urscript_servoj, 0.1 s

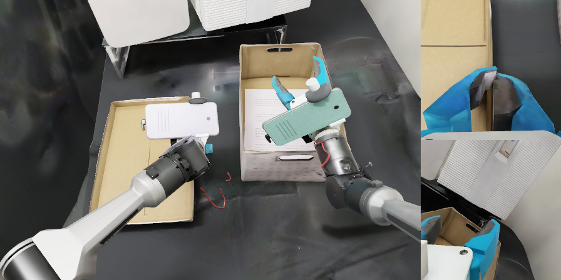R joints 10 84 -28 3 -55 102, 479 -230 235, 100 5 9, -1 -84 54, 86. L joints -44 106 -82 37 52 75, 423 41 49, 64 0 -77, -2 -100 -1, 2. Camera 4 -20 699, 55 1 -83, -7 -100 -7
servoj([0.1708, 1.4652, -0.4941, 0.0591, -0.9680, 1.7821]) # right
rq_move(75) # right
servoj([-0.7735, 1.8454, -1.4342, 0.6427, 0.9050, 1.3098]) # left
rq_move(251) # left

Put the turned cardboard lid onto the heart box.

servoj([0.2739, 1.3997, -0.4478, 0.1608, -1.0189, 1.4389]) # right
rq_move(74) # right
servoj([-0.7563, 1.7979, -1.5185, 0.6000, 0.9540, 1.3577]) # left
rq_move(255) # left
